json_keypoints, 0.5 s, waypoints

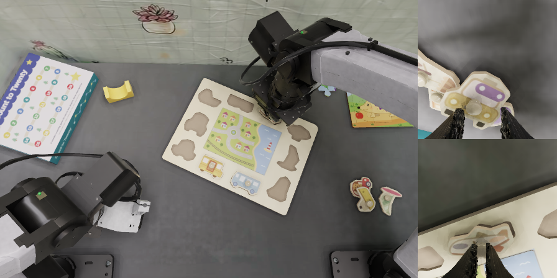R 321 -115 27, 0 1 -100, -76 -65 -1, 10. L 140 249 32, 23 19 -95, -96 23 -18, 31. Camera 82 33 627, 29 -2 -96, -1 -100 1
{"right": {"points": [320.7, -116.1, 147.3, 331.9, -105.6, 27.4, 309.4, -124.8, 27.2]}, "left": {"points": [113.0, 225.9, 146.6, 115.9, 254.9, 27.4, 164.8, 243.0, 36.7]}}

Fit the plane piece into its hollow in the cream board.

{"right": {"points": [319.7, -117.3, 145.2, 333.5, -103.8, 25.0, 302.2, -131.1, 25.5]}, "left": {"points": [114.8, 223.2, 141.7, 121.0, 251.1, 22.3, 170.1, 239.2, 33.3]}}
